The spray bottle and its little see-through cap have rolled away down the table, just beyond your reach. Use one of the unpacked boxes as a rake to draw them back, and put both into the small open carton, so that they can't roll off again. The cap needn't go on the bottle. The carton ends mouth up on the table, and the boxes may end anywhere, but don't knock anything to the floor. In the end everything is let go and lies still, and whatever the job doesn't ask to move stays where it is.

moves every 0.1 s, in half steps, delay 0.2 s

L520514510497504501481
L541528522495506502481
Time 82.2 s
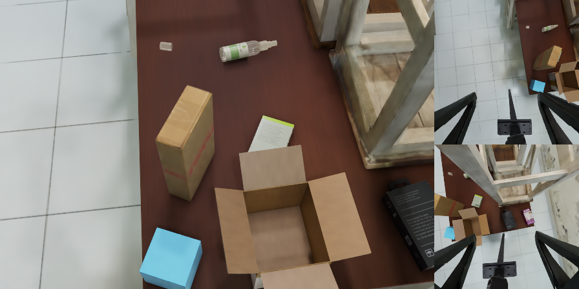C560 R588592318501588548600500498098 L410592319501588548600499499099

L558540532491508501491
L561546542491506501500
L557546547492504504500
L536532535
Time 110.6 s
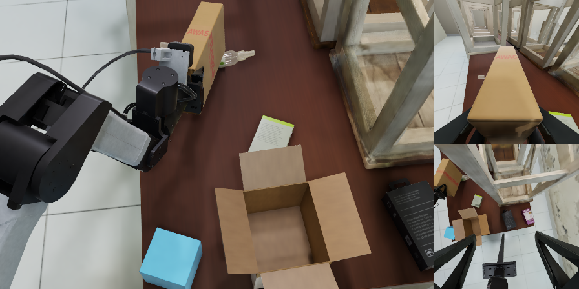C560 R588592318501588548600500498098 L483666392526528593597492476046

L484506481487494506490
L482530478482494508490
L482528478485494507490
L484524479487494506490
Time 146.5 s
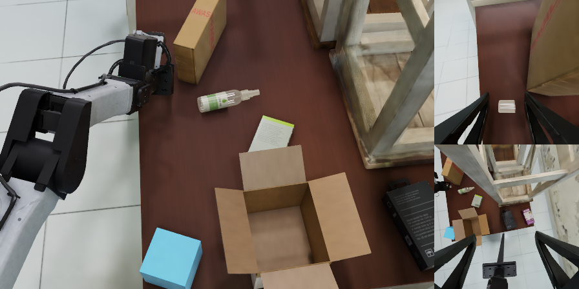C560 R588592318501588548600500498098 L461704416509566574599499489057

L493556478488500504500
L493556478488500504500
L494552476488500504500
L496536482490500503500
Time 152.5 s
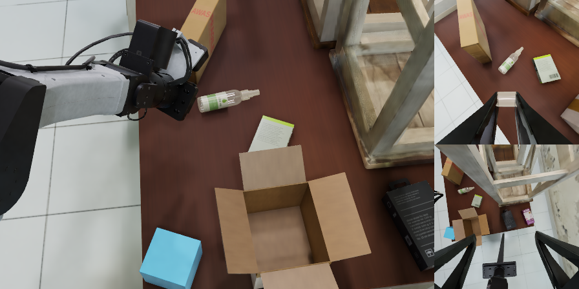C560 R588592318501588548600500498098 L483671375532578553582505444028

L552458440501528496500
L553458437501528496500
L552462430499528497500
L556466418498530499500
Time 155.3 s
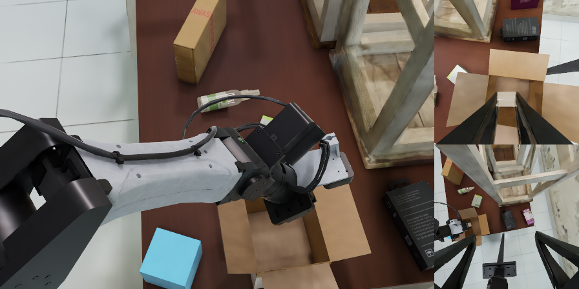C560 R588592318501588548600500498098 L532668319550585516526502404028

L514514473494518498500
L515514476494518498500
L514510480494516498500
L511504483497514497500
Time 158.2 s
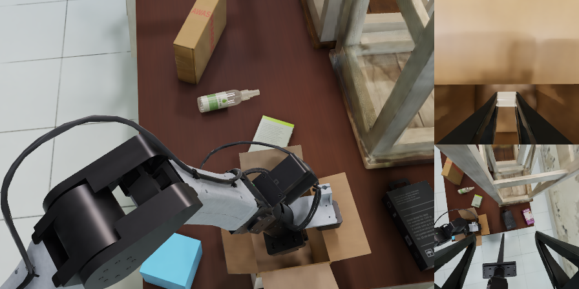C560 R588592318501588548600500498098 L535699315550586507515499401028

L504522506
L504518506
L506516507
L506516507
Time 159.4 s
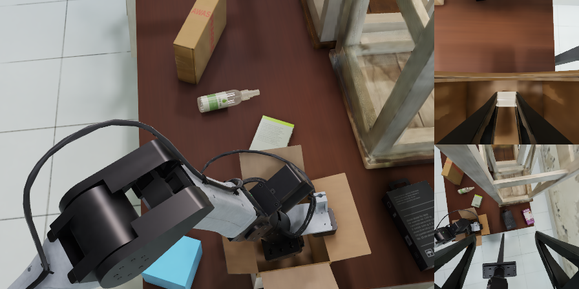C560 R588592318501588548600500498098 L535706314550586507515499401028

L502498505
hold
hold
hold
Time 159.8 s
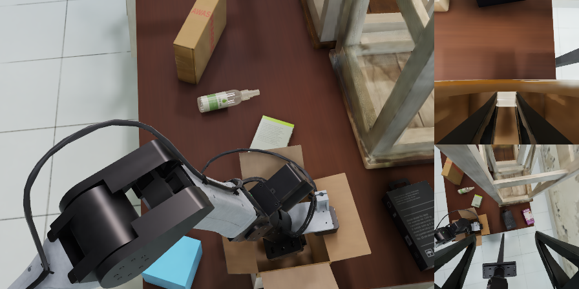C560 R588592318501588548600500498098 L536705315552585508515500401028

hold
L499504502500500500514
L499504502500500500513
L499470502500500500508
L499434502
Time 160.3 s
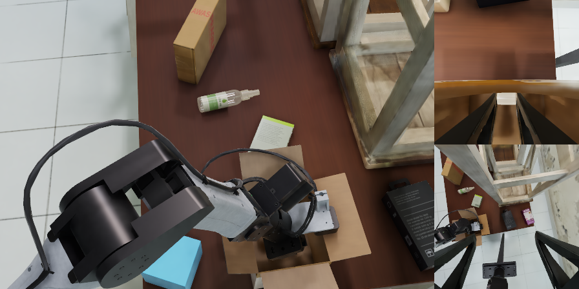C560 R588592318501588548600500498098 L536706315552585508515500401041

L498398499
L498366499
L499342502
L494344498
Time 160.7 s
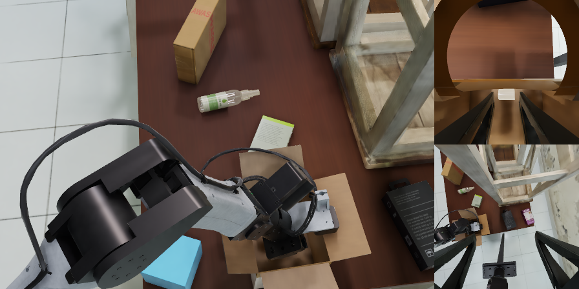C560 R588592318501588548600500498098 L536702315551586507515500401041

L485360490
L480370486495498507500
L475364499497488501500
L472352513501478492500
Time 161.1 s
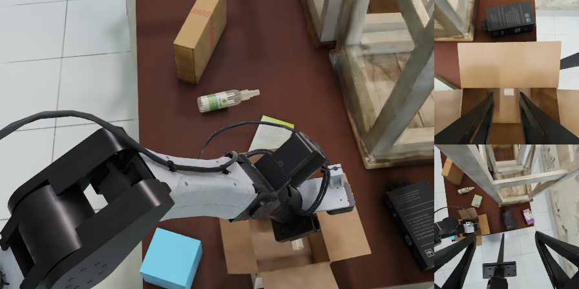C560 R588592318501588548600500498098 L537681316553584509515501401041

L460382538504476489500
L443426556505476491500
L424474572501476496500
L434494557500482500500
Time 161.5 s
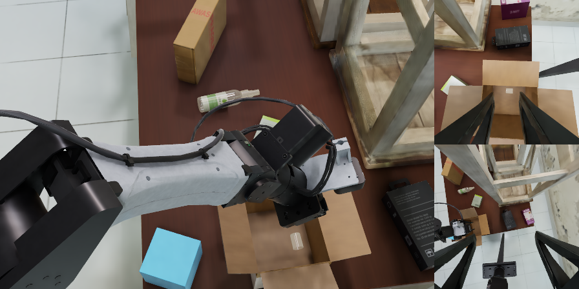C560 R588592318501588548600500498098 L536664320558580514522501402041

L445486556504486495500
L455478558505488491500
L451480563506490489500
L460480551506492489500
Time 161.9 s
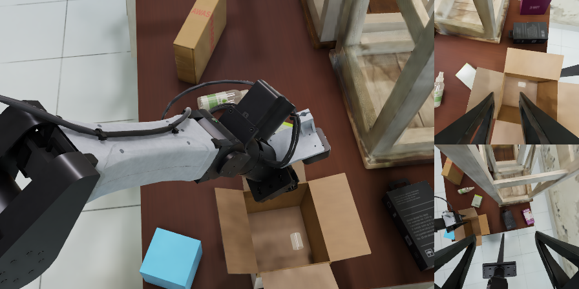C560 R588592318501588548600500498098 L526666329555581519532500405041

L454484553506494489500
L455488552505496491500
L452490559506494489500
L459494547505496491500
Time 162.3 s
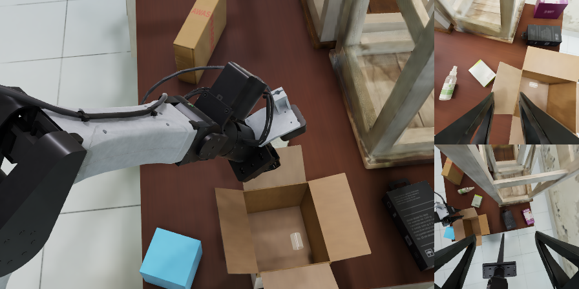C560 R588592318501588548600500498098 L519666340557579525540501408041

L458500549505496493500
L458506549505496493500
L454512555505496493500
L461510547504496495500
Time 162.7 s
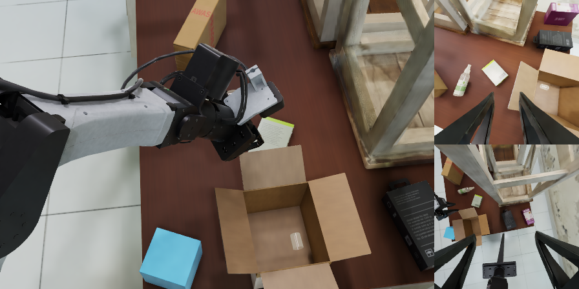C560 R588592318501588548600500498098 L512665350558576531545501411041

L461502554505496493500
L465494560508496490500
L462490573509496488500
L468488563508496490500
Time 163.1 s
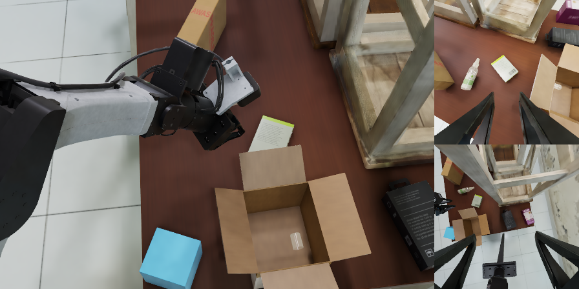C560 R588592318501588548600500498098 L504668358557575534551500414041

L466490562508496490500
L467490560508496490500
L462492569508496490500
L468492558507496492500
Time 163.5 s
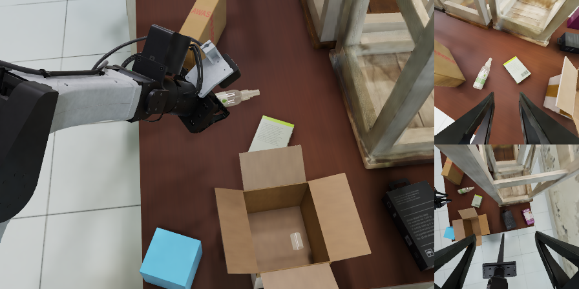C560 R588592318501588548600500498098 L497669368558572538556500417041

L467502560507496492500
L472512562507496492500
L473520571508496490500
L478514554507498494500
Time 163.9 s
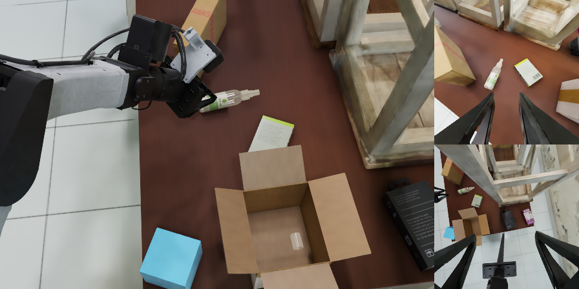C560 R588592318501588548600500498098 L491671379558569543560499420041

L488526544507498494500
L504538542507500494500
L510550547507500494500
L509544533504500495500
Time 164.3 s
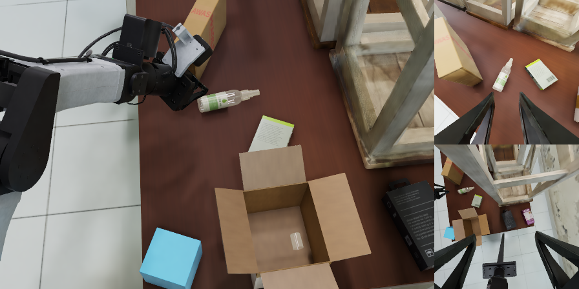C560 R588592318501588548600500498098 L488677387557568546563500422041

L509536527
L509522527505500493500
L512516532507500494500
L509516522505500493500
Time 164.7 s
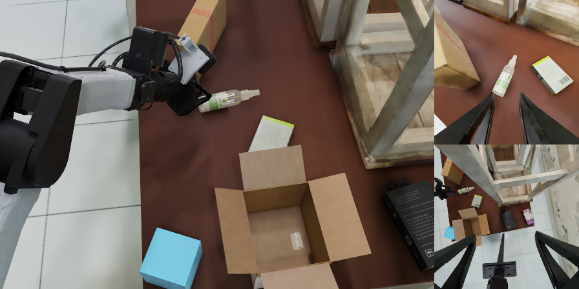C560 R588592318501588548600500498098 L489687390557568546563499422041

L506516517
L506512513
L507508515
L508504514
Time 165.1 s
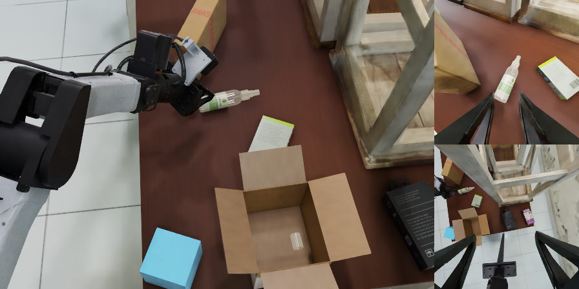C560 R588592318501588548600500498098 L490692393558567547563500423041

L508504514
L507506511
L505504508
L504500506
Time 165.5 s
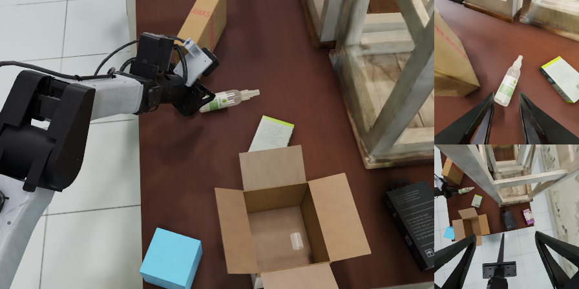C560 R588592318501588548600500498098 L491694395558566548563500423041

L503496503
L503494503
L503494503
L503494503
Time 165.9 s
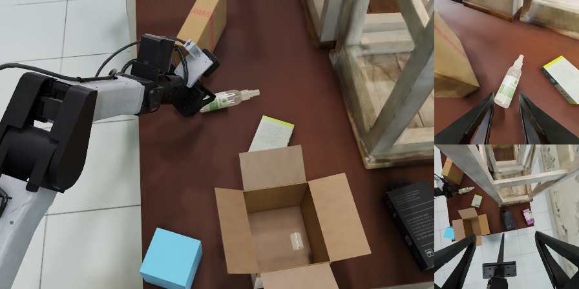C560 R588592318501588548600500498098 L491695395558566548563500423041

L503494503
L501496503
hold
hold
hold
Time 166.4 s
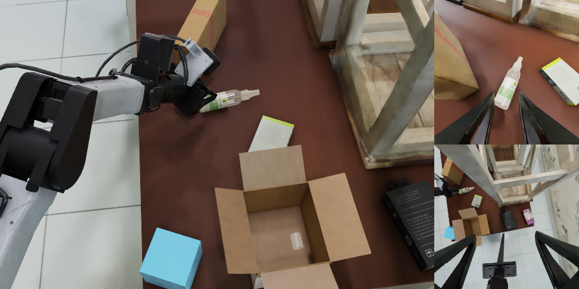C560 R588592318501588548600500498098 L492694395559565547563499422041

hold
L500512504500498500540
L504526508500498500540
L508544512500498500520
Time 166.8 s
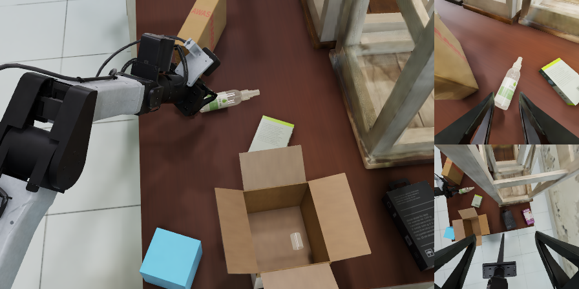C560 R588592318501588548600500498098 L492694396560565548563499422060

L509554510
L510552508
L509532503
L509520503
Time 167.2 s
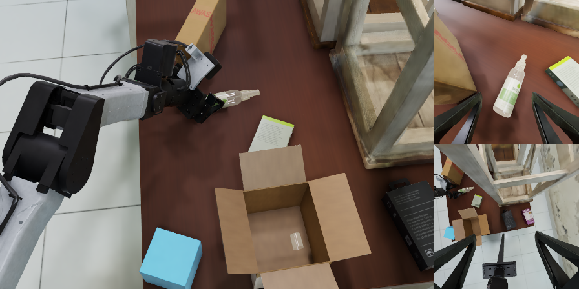C560 R588592318501588548600500498098 L493702398560564548563499423080

L509514503
L509516505
L507526498
L506530496496500505500
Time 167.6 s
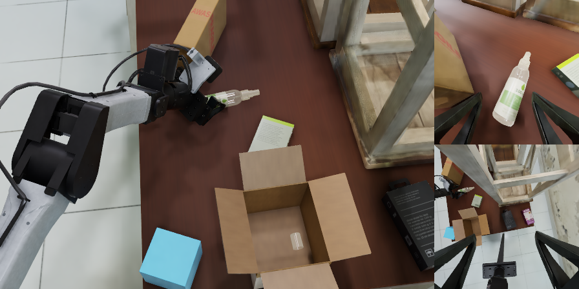C560 R588592318501588548600500498098 L493704400560563549564500423080

L507532494494500504500
L505530493493500506500
L503526491493500506500
L501522485492500505500
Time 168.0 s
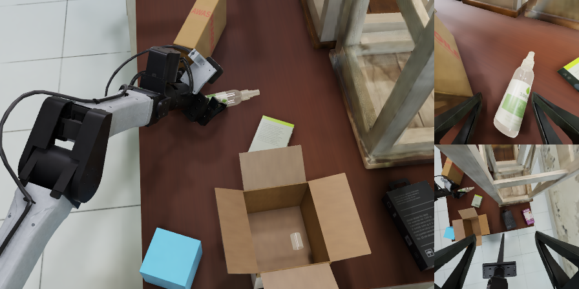C560 R588592318501588548600500498098 L494707402561561551564501423080

L501520485491500507500
L501518485492500505500
L501518485492500505500
L500520483491500507500
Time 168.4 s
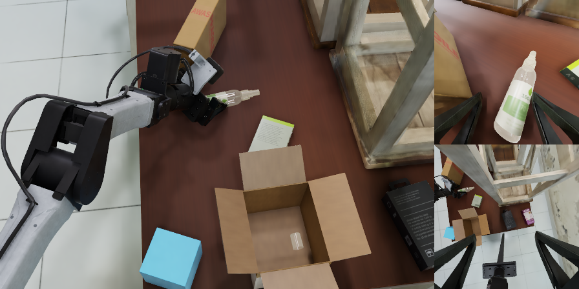C560 R588592318501588548600500498098 L494707402561561551564501423080

L501518485492500505500
L502514488494500504500
L503508493
L501504498
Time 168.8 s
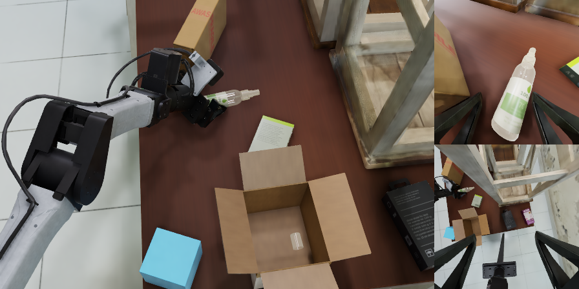C560 R588592318501588548600500498098 L494709400560564548563499423080

hold
L495500502
L497500503
hold
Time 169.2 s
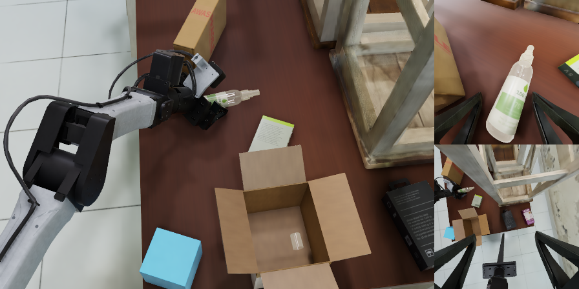C560 R588592318501588548600500498098 L495709400559565548563499423080

L497500501502500501495
L497500501502500501495
L497500501500500500490
L497498501500500500490
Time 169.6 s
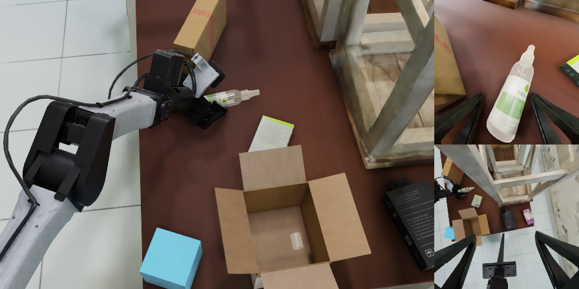C560 R588592318501588548600500498098 L494709400559565548564499423076

L500500500500500500490
L500500500500500500490
L500498500500500500490
L500500500500500500490
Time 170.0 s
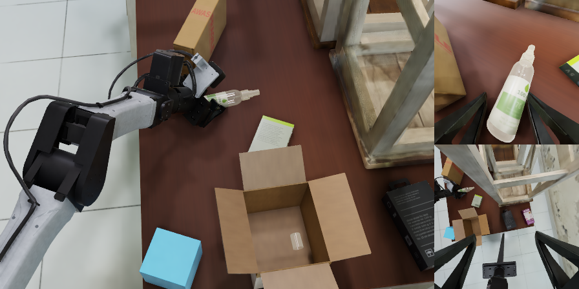C560 R588592318501588548600500498098 L494709400559565548564499423062

L500500500500500500490
L500500500500500500490
L500500500500500500490
L500500500500500500490
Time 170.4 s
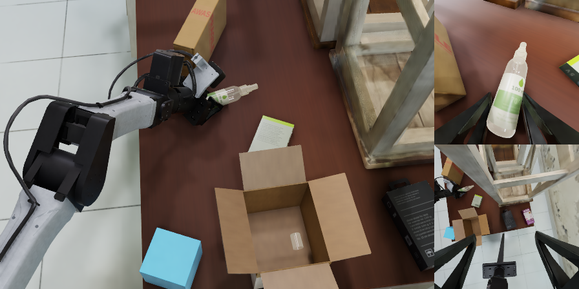C560 R588592318501588548600500498098 L494709400559565548564499423045

L500498500500500500490
L500500500500500500490
L500500500500500500490
L500500500500500500495
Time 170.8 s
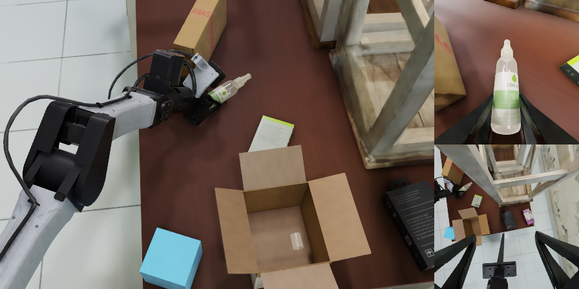C560 R588592318501588548600500498098 L494709400559565548564499423036

L500500500500500500495
L500498500500500500495
L500498500500500500505
hold
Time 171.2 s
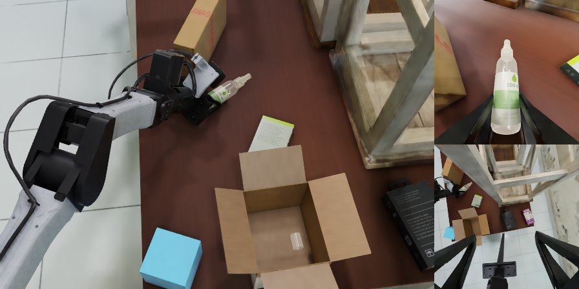C560 R588592318501588548600500498098 L494709400559565548564499423036

hold
L504466500500496500500
L507434498500492500500
L509392486495484502500
L515350482490478503500
L520354499498482499500
L527324502501480496500
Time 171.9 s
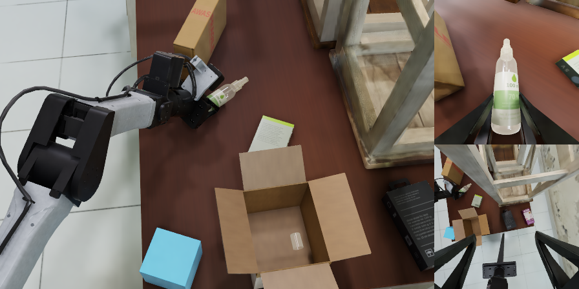C560 R588592318501588548600500498098 L493708394553571545568496426036

L517358511506484496500
L511360487496478499500
L520356463491472501500
L527346433484466503500
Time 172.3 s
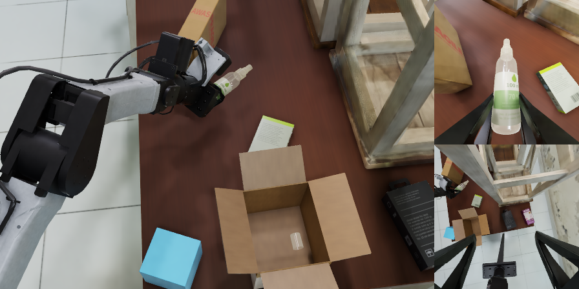C560 R588592318501588548600500498098 L496691393550572548573496431036

L530360454494474500500
L529374457496476499500
L517402453496474499500
L507424434488470504500
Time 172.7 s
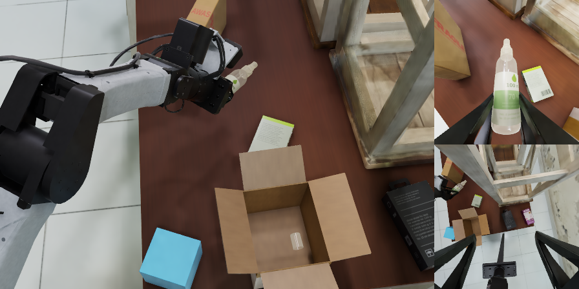C560 R588592318501588548600500498098 L501679383543577547579493438036

L502430454491474501500
L513418454496476500500
L518412445496474499500
L518410430494472500500
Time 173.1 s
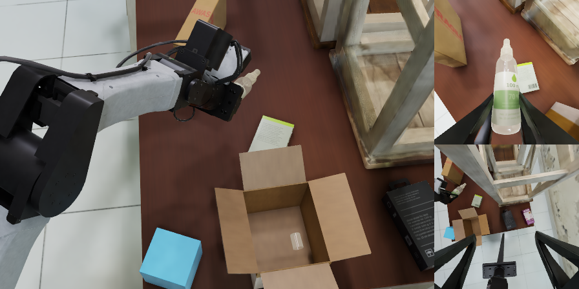C560 R588592318501588548600500498098 L504675373535583544585492448036

L515414448496476499500
L515416448496476499500
L510418444496472500500
L511418431492470504500
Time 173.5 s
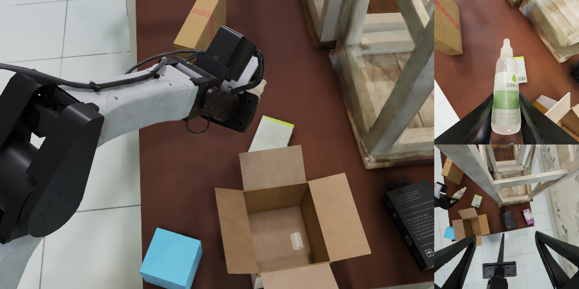C560 R588592318501588548600500498098 L508670362530586542589491455036

L505422446497474501500
L511420442496474500500
L510418440496472500500
L511412431493470502500
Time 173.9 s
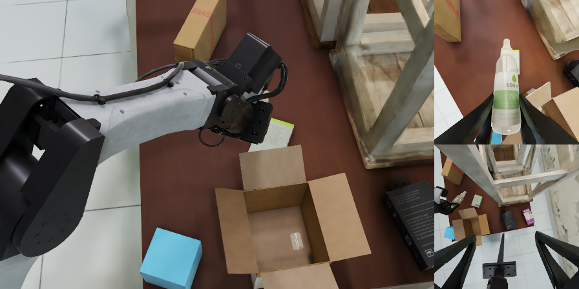C560 R588592318501588548600500498098 L512666352523589539593491465036

L510412450498474499500
L516404451501474498500
L516402446501472498500
L516404433498470499500
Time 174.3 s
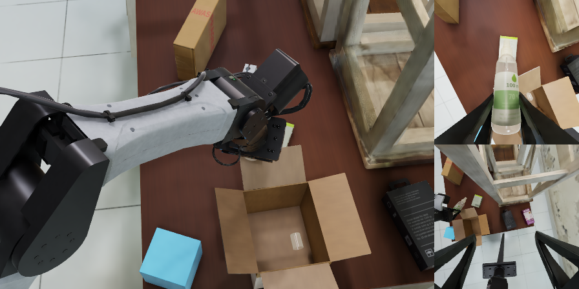C560 R588592318501588548600500498098 L514665342516592534596493473036

L511410448501474498500
L511418442498474499500
L510424440497472501500
L511428430496468500500
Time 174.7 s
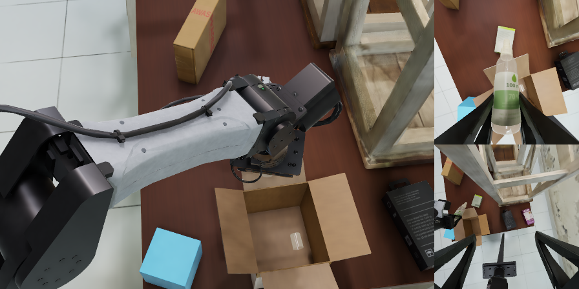C560 R588592318501588548600500498098 L518660332511594532598494482036

L506440445497474501500
L502458437496474505500
L501468434493474506500
L505474429493472508500
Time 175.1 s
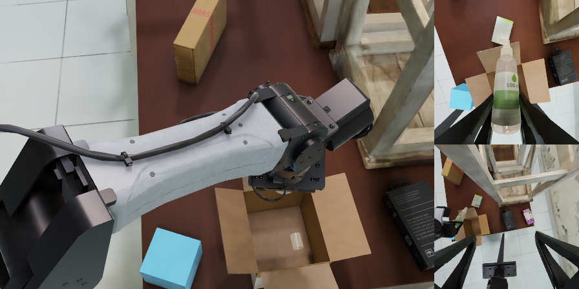C560 R588592318501588548600500498098 L523655321508596528600494493036

L502484443495476509500
L499496446494478511500
L490506453493480512500
L489506460493480512500
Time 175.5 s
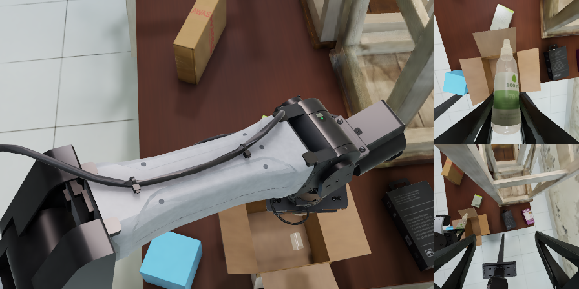C560 R588592318501588548600500498098 L528652311506596526600493502036

L492500465494482511500
L493496467495486509500
L490496471497488507500
L489496472495490509500
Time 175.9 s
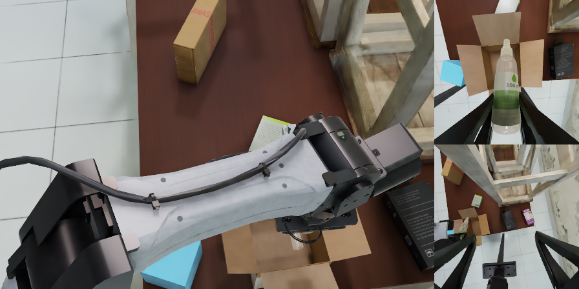C560 R588592318501588548600500498098 L529654306502597523599496509036

L490496475495490509500
L490498475495492509500
L489498472495492509500
L488498476495494509500
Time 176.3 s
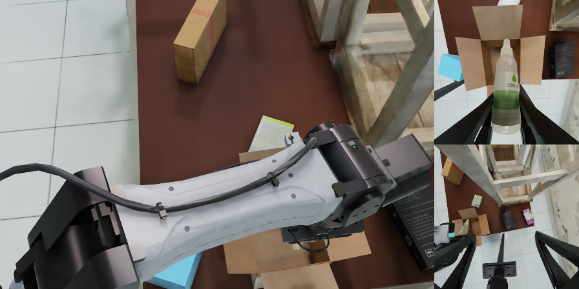C560 R588592318501588548600500498098 L530654303501597522599496512036

L487496482495494507500
L485494488497496507500
L485494490497496507500
L485494490497496507500
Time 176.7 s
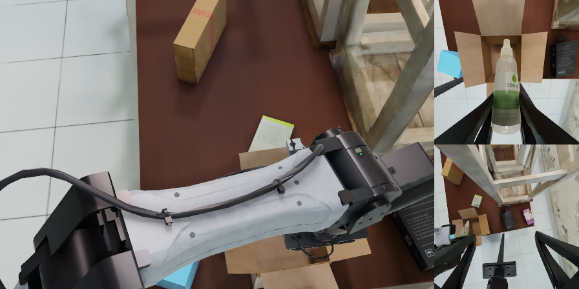C560 R588592318501588548600500498098 L530655302500598522599497514036

L486494491497498507500
L488496491498498506500
L490498492
L493500495
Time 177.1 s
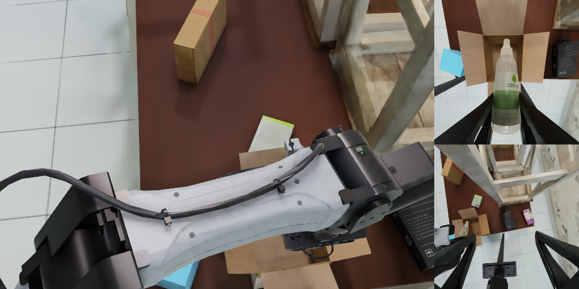C560 R588592318501588548600500498098 L529654301498598521599498515036

L494500498
hold
hold
hold
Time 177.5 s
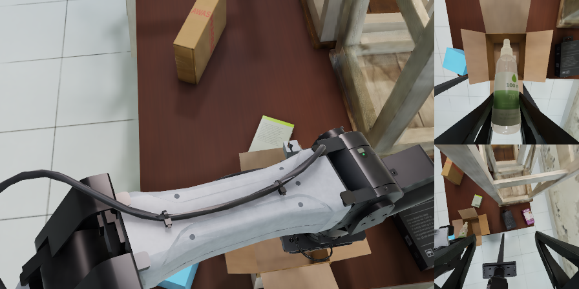C560 R588592318501588548600500498098 L528654300497598520599500515036

L496520499494500498500
L494538498488500498500
L496562500486500497500
L506572507490500492500
L512582519495500490500
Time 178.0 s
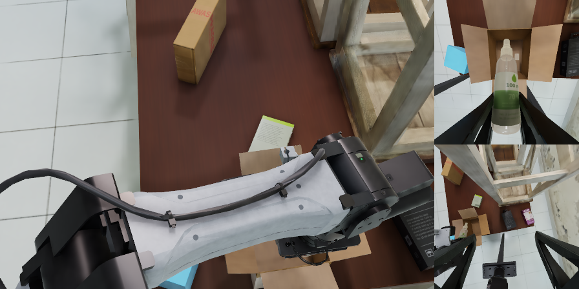C560 R588592318501588548600500498098 L526658298494599516599504515036

L514592525497502490500
L518596526499502491500
L518596526501504492500
L516590525502504490500
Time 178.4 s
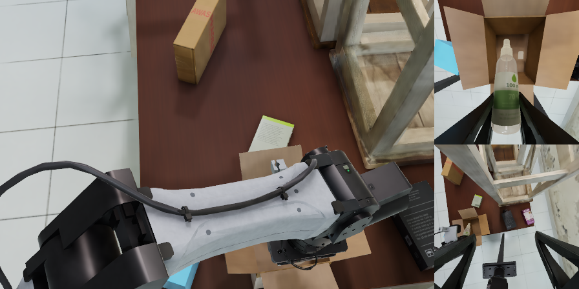C560 R588592318501588548600500498098 L525670299494599513598504517036

L515578523502504490500
L515566523502504490500
L516544521502504490500
L513538518501504492500
